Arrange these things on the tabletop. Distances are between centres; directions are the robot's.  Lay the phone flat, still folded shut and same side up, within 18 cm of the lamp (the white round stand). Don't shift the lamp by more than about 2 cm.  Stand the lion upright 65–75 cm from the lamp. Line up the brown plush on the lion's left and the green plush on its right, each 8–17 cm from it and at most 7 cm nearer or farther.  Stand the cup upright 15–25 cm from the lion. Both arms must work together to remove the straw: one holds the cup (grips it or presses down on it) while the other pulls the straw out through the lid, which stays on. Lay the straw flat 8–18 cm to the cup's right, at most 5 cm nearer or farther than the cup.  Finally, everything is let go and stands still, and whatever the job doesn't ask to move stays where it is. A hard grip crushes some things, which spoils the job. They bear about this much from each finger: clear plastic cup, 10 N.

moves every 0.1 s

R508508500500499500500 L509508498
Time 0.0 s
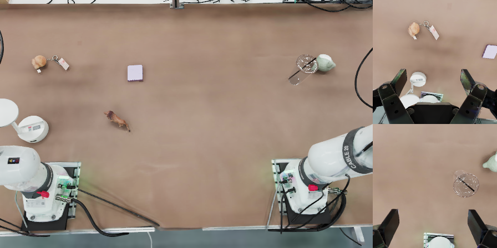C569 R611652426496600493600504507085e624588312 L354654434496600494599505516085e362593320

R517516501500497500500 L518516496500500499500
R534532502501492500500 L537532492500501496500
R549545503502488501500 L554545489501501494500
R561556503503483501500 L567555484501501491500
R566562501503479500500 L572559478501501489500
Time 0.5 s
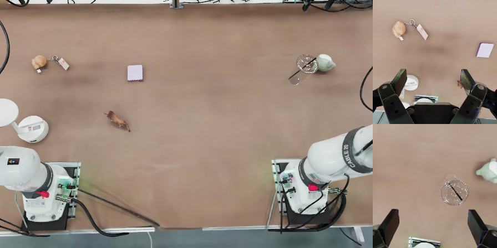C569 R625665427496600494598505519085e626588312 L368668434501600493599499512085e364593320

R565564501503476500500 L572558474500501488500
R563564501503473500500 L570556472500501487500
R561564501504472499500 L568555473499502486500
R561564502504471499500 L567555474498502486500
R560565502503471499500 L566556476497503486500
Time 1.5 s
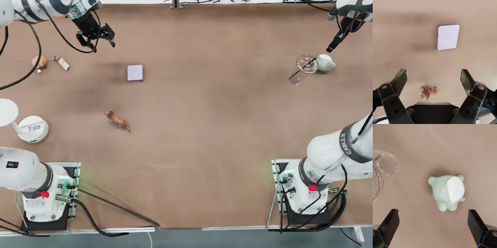C569 R670715428501600498563501577085e634595328 L418715420531593480595470507085e371599329

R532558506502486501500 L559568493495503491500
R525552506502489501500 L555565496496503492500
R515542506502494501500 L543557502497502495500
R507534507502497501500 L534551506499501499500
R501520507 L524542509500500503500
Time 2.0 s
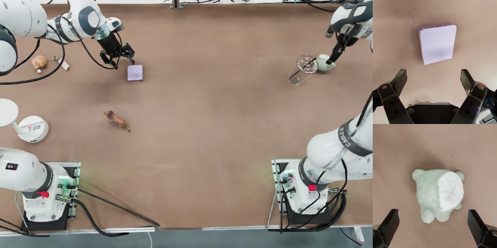C569 R679734428502600498555501584085e638602338 L434739416534590474594466505085e376610342

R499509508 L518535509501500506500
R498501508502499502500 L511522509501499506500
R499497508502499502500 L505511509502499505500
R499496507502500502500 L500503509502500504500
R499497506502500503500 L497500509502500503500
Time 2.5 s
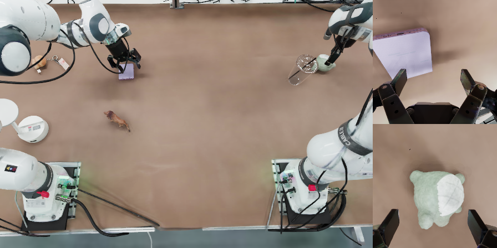C569 R679736429502600498554500584085e638603340 L438747417532591473595468506085e379615346

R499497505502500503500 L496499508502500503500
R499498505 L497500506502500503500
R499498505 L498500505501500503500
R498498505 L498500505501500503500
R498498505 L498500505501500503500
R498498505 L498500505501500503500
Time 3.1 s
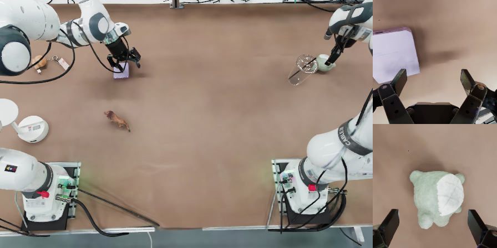C569 R679736429502600498554500584085e638603340 L438746417532591474595468506085e379615346

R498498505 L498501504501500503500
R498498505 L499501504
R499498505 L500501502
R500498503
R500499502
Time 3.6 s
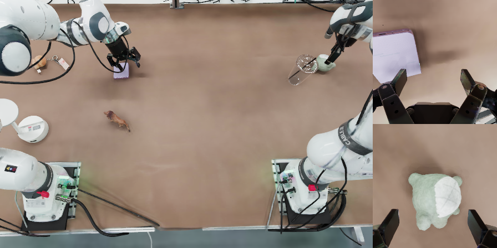C569 R678736430500600500554500584085e639603340 L438746418531592474595470506085e380615346

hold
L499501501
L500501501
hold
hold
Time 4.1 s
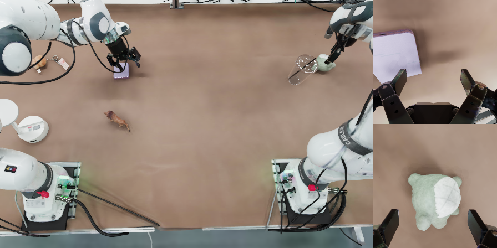C569 R678736430500600500554500584085e639603340 L438746418530592474595470506085e380615346

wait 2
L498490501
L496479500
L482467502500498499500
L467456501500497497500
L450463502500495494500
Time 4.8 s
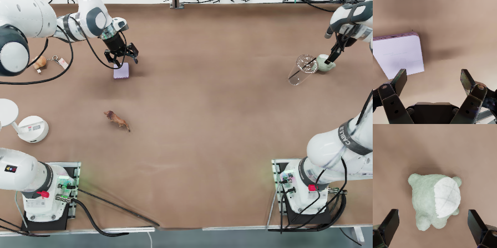C569 R678736430500600500554500584085e639603340 L434741422530592476595471507085e378614345

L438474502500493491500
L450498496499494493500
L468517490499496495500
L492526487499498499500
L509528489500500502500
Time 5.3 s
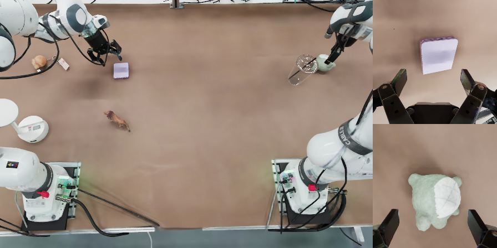C569 R678736430500600500554500584085e639603340 L417742423532592477594470513085e372612344

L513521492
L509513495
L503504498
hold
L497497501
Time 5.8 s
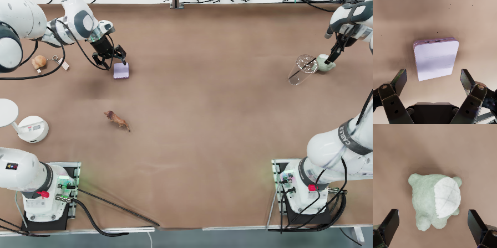C569 R678736430500600500554500584085e639603340 L420747422531592476595471513085e374614346

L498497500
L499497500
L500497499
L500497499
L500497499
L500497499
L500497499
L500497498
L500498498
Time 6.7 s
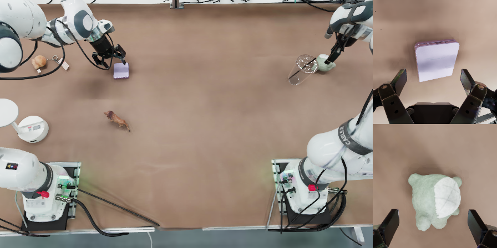C569 R678736430500600500554500584085e639603340 L420747422531592477595471513085e374614345

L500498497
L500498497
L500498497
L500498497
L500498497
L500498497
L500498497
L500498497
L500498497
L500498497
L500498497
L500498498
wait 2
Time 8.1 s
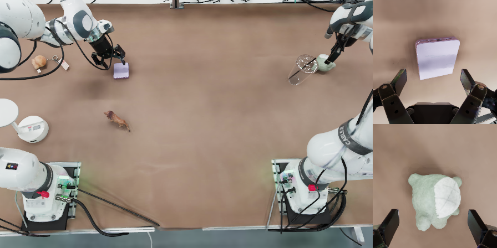C569 R678736430500600500554500584085e639603340 L420746422531592477595472513085e374613345

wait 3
L501506501499501500500
L502512501499503502500
L502514501499503502500
L502516501499504502500
L501518502499504503500
L501518503499503503500
L501518504500503503500
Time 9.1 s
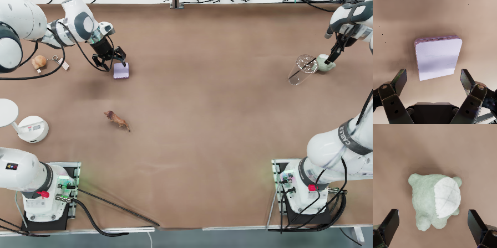C569 R678736430500600500554500584085e639603340 L420748420530592476595472513085e374614345

L500518506500503504500
L500518507500503504500
L500519507500503504500
L500519508501503504500
L499519509501503505500
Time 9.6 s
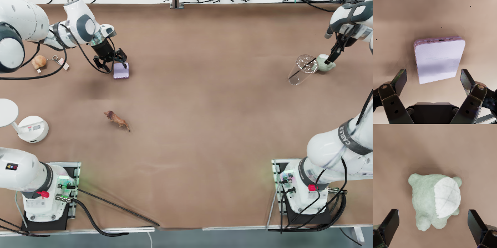C569 R678736430500600500554500584085e639603340 L421751419530592476595473512085e375615346

L500519509500503505500
L502518509500503506500
L504516510500502507500
L507515512500502507500
L508514512500502507500
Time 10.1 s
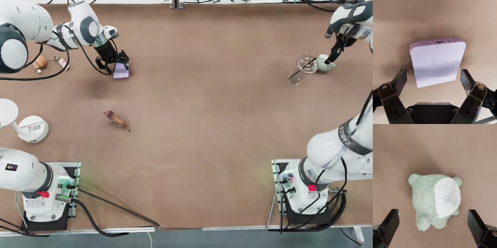C569 R678736430500600500554500584085e639603340 L422753419527593475596475511085e377616347

L509513513500502507500
L507514512500501510500
L506514512499501512500
R500512500 L504513511499501515500
R500523500 L504513510498502516500
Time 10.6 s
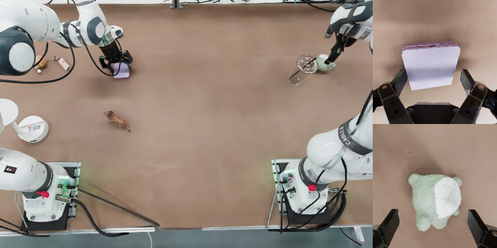C569 R678736430499600499554501584085e639603340 L425754420519595475598483512085e381617347

R500535500 L504513510498502517500
R501543501 L503513510498502517500
R502540503 L501512510498501514493
R502534503 L500511510499501510493
R502521503 L498511510499501507490
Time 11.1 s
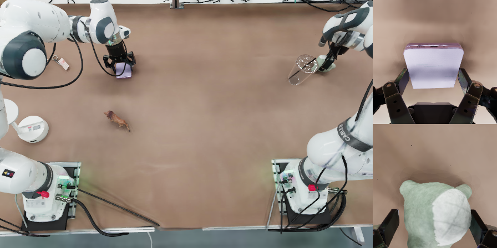C569 R678749429499600498554502584085e640608346 L426754420508596474599495512078e386620347

R502510505 L497511509499502506500
R502502506 L497511509499502506500
R502499507 L497510508499502505500
R502499506 L497510508499502505500
R501499505 L497510508499502505500
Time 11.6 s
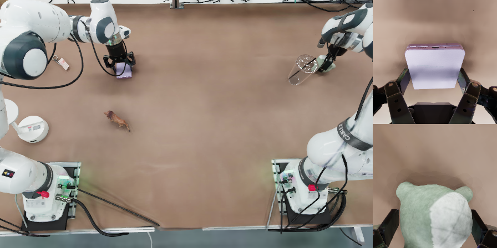C569 R678751429499600498554502584085e641609347 L426755420507596473599495512075e386620347

R501500504 L497510508499502505500
R501500504 L497510508499502505500
R501500504 L497510508499502505500
R501500504 L497510508499502505500
R501500503501500499460 L498510508500501505488
R501500502501500499460 L498510508500501504488
R501501501500500499460 L498509508501500503488
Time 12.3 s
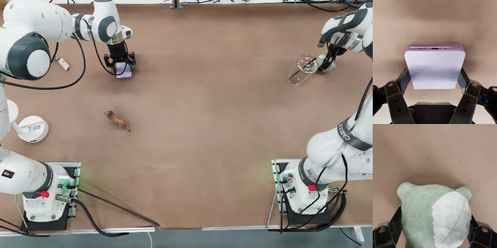C569 R678750430500600499554501584072e641609347 L426755420504596471599499510075e387622348

R500501500500500499460 L498509508
R500501500500500499460 L498509508
R500501500500500499460 L498509508
L498509508
L498509508
L498509508
L498509508
R500489500 L498501508
R500477499 L498492508
R500465499 L498482508
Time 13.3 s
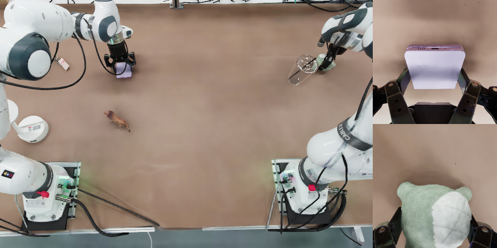C569 R678749431500600500554500584072e640609346 L426755420503596471599500510075e387622348

R500453497 L498472508
R500458493 L499462508
R501467490 L501454506
R501479489 L501458504
R502489487497500499490 L500466502
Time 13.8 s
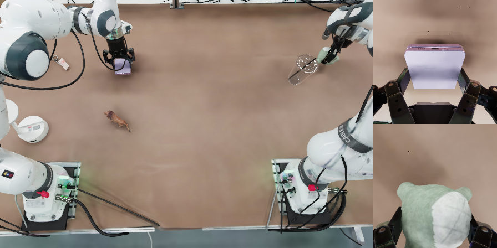C569 R678740433499600502554498584072e639605343 L426748422502596471599501510075e387621347

R501493487496500499490 L499474501
R502493487496500499490 L499481500
R502493487497500499490 L499483499
R502492488497500499490 L499483499
R502492488497500499490 L499483500
R502492488497500499490 L499483500
R502492488497500499490 L499483500
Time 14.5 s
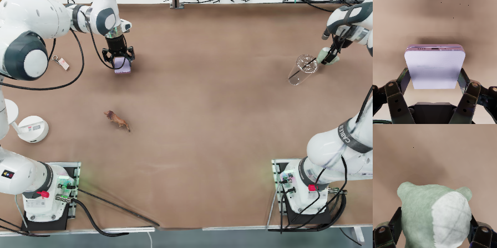C569 R678740433499600502554499584072e639605342 L426747422502596471599501510075e387620347

R502492488497500499490 L500483500
R502492490497500499490 L500483500
R501492492 L499484499
R499494495 L499485499
R499497496 L499486498
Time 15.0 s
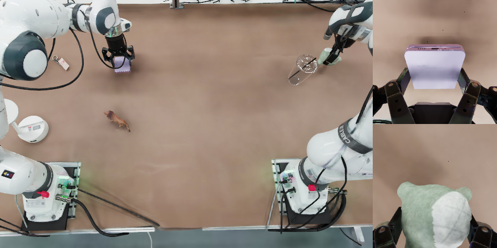C569 R678739431499600500553501584072e639604342 L426746423502596472599501510075e387619346

R499498497 L499487498
R499499497 L499487498
R499499497 L499487498
R499498498 L499487498
R499498498 L499487498
R499498498 L499488498
R499498498 L499491497
R500498498 L498495496
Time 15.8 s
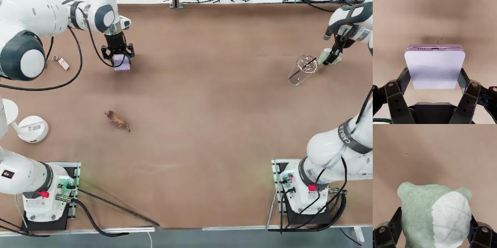C569 R678739430499600499554501584072e639604341 L426743423502596473599500510075e386618345

R499498498 L498499497
R500498498 L498501497
L499502498
L499502498
L499501498
L499501499
R494491507500501499490 L495491496500502500490
R488483515500502499490 L491480492500503499490
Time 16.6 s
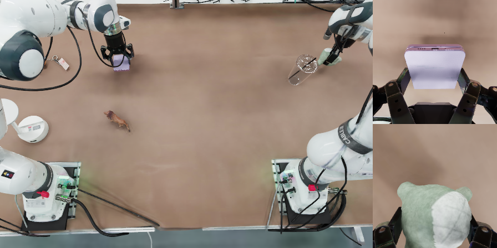C569 R678738430500600499554501584072e638604341 L425742422502596472599501510075e386616344

R468477529500506500490 L474472479500508499490
R452473541501509500490 L458466466501513499490
R434476541501513500490 L441471452500519498490
R423482537500515500490 L430478442500522498490
R416489523500517500490 L425488437500525497490
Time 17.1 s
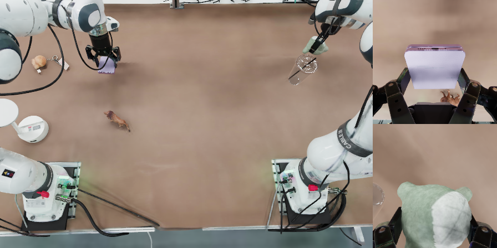C569 R656729441500600499566500575072e631602340 L409732410495596471600503493075e380604334

R413493512500518500490 L426496437501527497490
R413496501500520500490 L428504438502529496490
R413497492500521501490 L430508439502530496490
R413499485500522501490 L432512441502530496490
R414499482501523501490 L432514443502529497490
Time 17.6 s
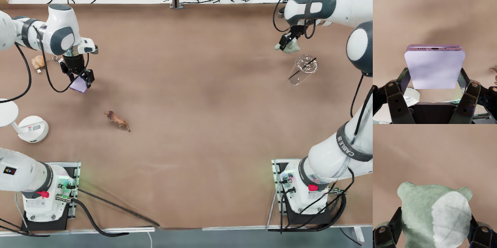C569 R622727440501600498584501554072e621600338 L382735387486595472591501460075e372593318

R414501481501523500490 L436518447503527497490
R414502481502524500490 L439520450503525496490
R413505483502524501490 L448524458503520496490
R413506484503524501490 L455526465503517496490
R413508486503524501490 L467527476503512497490
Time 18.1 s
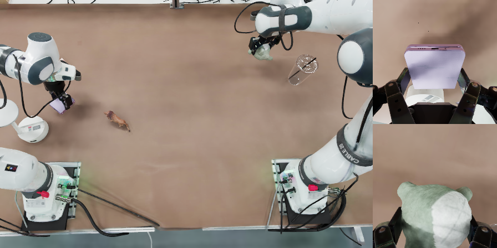C569 R589728430501600497597500525072e612598333 L361744368481595476579500438075e366589310

R413510488503523501490 L477528486503509497490
R412512491502522501490 L488524496502506498490
R411515494502522501490 L494522503502505498490
R410521499502521501490 L497520508501504498490
R408525505502520500490 L498520509501503498490
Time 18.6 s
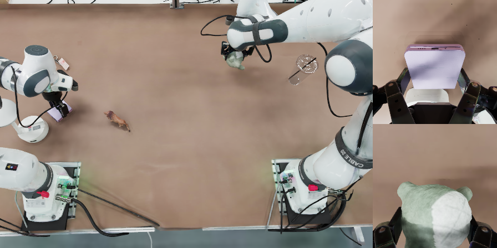C569 R556729421500600498600499496072e602600331 L357751363481596479575500434075e365590311

R408530510501518500490 L497516509
R408534512501516501490 L497513510
R417537514500513501490 L497509511501502499514
R425539513500511501490 L497507512501501499510
R440540513499507500490 L497506512502501499510
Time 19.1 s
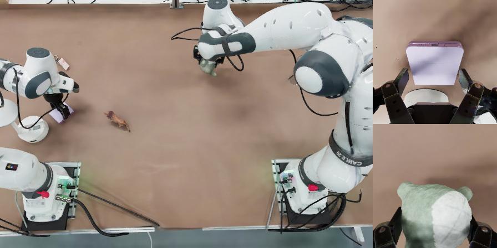C569 R527737419501600500597500477072e589609336 L357753363481596478575500434082e365591314

R451539513499504501490 L497506512502501499505
R466536512 L497494512
R477532511 L498482512502499500500
R485527510 L510465508503488505478
R488524509 L523449504505477510478
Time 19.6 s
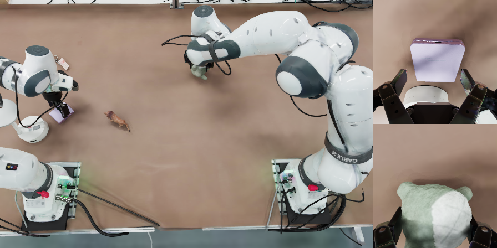C569 R520746420502600500597498475072e582617339 L357749363479595477578503438078e365590311

R488519508 L539445501508467513478
R488515508 L552447498511463514491
R488513508500501503514 L558457495513460512500
R488512508500501503514 L559467493514458509500
R489512508500501503514 L557475492515457506500
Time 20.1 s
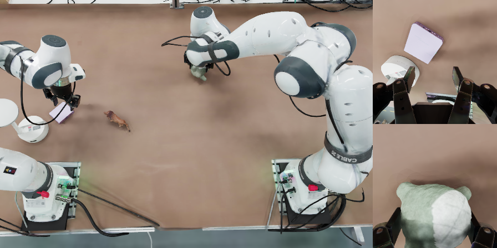C569 R519747420502600500597498475080e582618340 L372733361471593480595526483062e367586295

R489512508500501503510 L556479493515456503500
R489501507 L556481493516456500500
R489489507 L557482492516457497500
R492466506499502503500 L558483491517457494500
R496445503498503503500 L559485489517457492500
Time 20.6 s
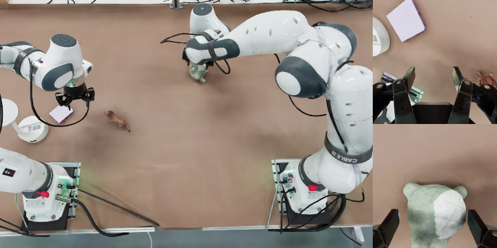C569 R518742422501600501597499474085e583617339 L391727359477596485587527541062e368585286

R512429499495506505500 L562488488518457489500
R526422497494509507500 L565491487518457486500
R544428493492513509500 L569496486516462485500
R556439487490515511500 L571501486513467485500
R566452482489517512500 L563511488509479489500
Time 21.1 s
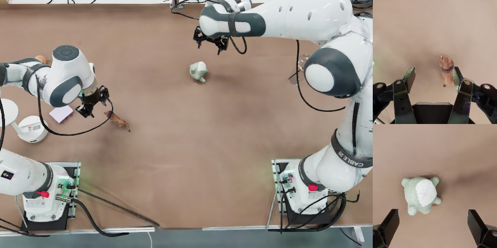C569 R532714423497600495592501461085e595604332 L414726354494600497559506580062e367586278

R570461480489517514500 L555520491505488493500
R572469480489518515500 L539528495502494495500
R573473480490518516500 L529535499499496496500
R573478481490519517500 L521530501498498496500
R573480483490520518500 L516523502498498496500
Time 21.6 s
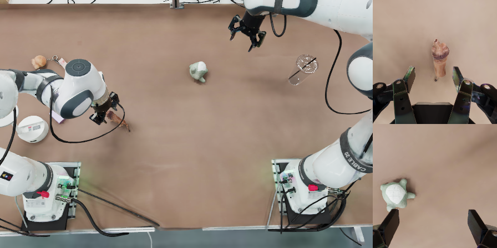C569 R564702418481597485578505438085e612593322 L422733351497600501554501584062e371586283

R573484484491521518500 L514513504499498497500
R573486487491521519500 L513506505500498497500
R572489488492522519500 L513503506500499497500
R572491490493522520500 L513502507500499497500
R572495493494522520500 L513502506500499497500
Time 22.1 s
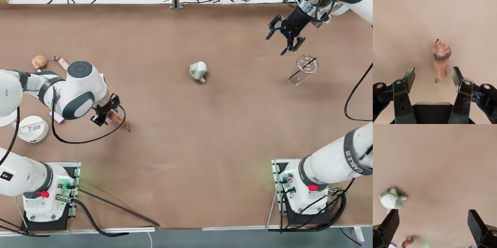C569 R596698412460590480556507417085e624589315 L423735350497600500554502584062e372586286

R573497495495522520500 L513502506500499497500
R573502497495522519500 L513502506500499497500
R573505500496522519500 L513502506500499497500
R573511503497521519500 L513502506500499497500
R575518507497521518500 L512502505
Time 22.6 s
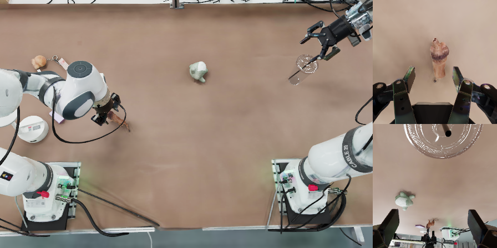C569 R627698406438577487528506404085e632590316 L424735351498600501554500584062e373586286

R577529510497520517500 L510503504
R578537513497519516500 L507504503
R575549517498517515500 L504503502
R572559519499516515500 L503503502
R558574521500514514500 L502502501
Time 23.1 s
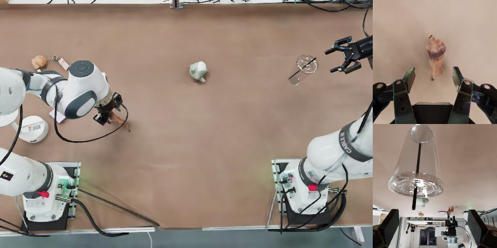C569 R653709402423564499503502400085e641597330 L425735352499600501554500584062e373586287

R546586521500513513500 L502501501
R523590523500511511500 L502501501
R505589524501509509500 L502501501
R490578525502506507500 L502501501
R484567525504504504500 L502501501
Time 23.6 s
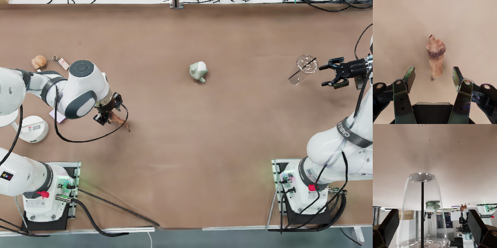C569 R657737403416553505491495401085e649614348 L425735352499600500553500585062e374586287

R484553525505503501500 L502501501
R485542524506503500500 L501501501
R493528522506503499500
R500519520506503499500
R505514518506503498500
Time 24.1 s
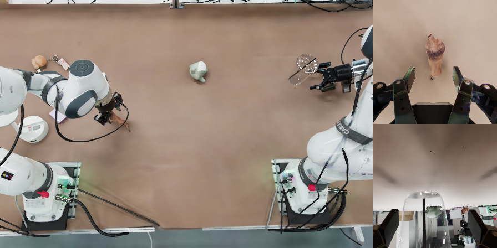C569 R651747405415552505491495401085e649619353 L426735352499600500552500585062e374586288

R507513517506503498500
R507513517506503499500
R507513516506503499500
R506513516506503499500
R506513516506503499500
R506513516506503499500
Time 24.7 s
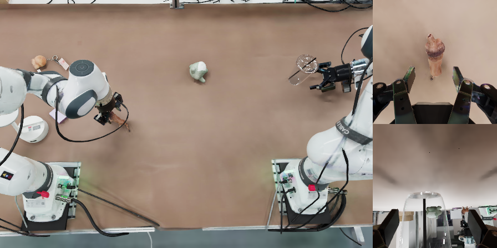C569 R651747405415552505491495401085e649619353 L426735352499600500553500585062e374586288

R506513516506503499500
R506513516506504499500
R506512513504503499500
R504511509
R503508507
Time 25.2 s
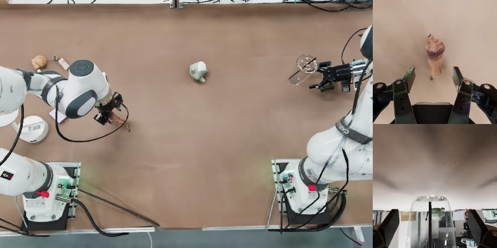C569 R652748407415553509489498401085e649620354 L426735352499600500553500585062e374586288

R503507507
R503506507
R503506507
R503506507
R503506506
R502506505
R502504503
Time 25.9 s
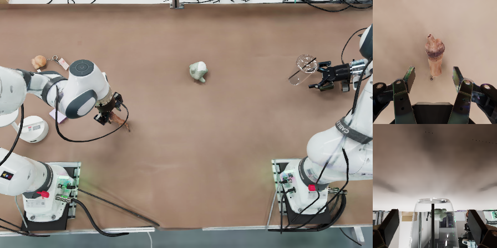C569 R652749408416553510488499401085e649621354 L426735352499600500553500585062e374586288

R502503502
R501501502
R501501502
R501501502
R492502503 L500511500
R482504504501500502500 L500522500
R475505505 L500533500
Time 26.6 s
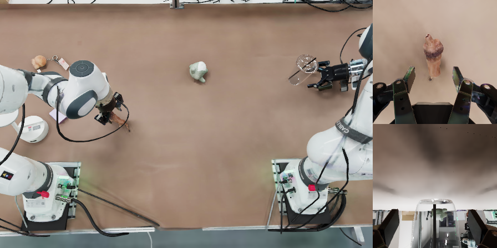C569 R650750410415552510488500401085e649622355 L426737353501600500553499585062e375586291

R470506504 L498541498
R470505501500501501500 L497539497
R471503500 L498534497
R472501499500501501500 L499522498
R473499499 L500511500
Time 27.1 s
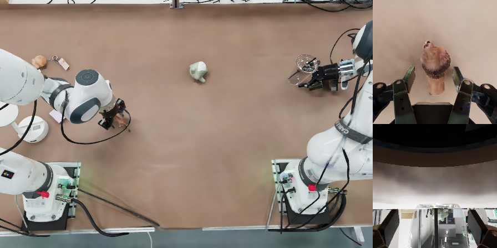C569 R640752412414550509489499401085e647622356 L426749351501600499553501585062e380589304

R477492499501501504500 L500503502501500501460
R481487498502501506500 L499499503502500502460
R487482497502501509500 L498498502502500502460
R490478496502501511500 L498498502502500502460
R494476497502501511500 L498498501501499502467
